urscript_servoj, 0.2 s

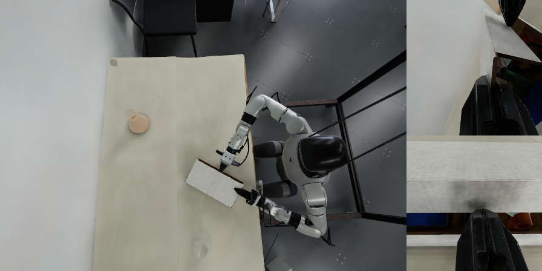R joints -65 -59 75 -9 72 14 2, 322 -8 79, 49 72 -49, 82 -57 0, 0. L joints 9 48 -23 -24 31 -8 19, 263 88 93, 83 -55 -2, -25 -35 -90, 2. Camera 417 89 1143, -2 -25 -97, -100 10 0
servoj([-1.1429, -1.0273, 1.3079, -0.1547, 1.2565, 0.2497, 0.0335]) # right
rq_move(255) # right
servoj([0.1606, 0.8415, -0.3983, -0.4273, 0.5400, -0.1315, 0.3364]) # left
rq_move(248) # left

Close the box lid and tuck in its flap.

servoj([-1.1435, -1.0255, 1.3020, -0.1546, 1.2528, 0.2406, 0.0444]) # right
rq_move(255) # left
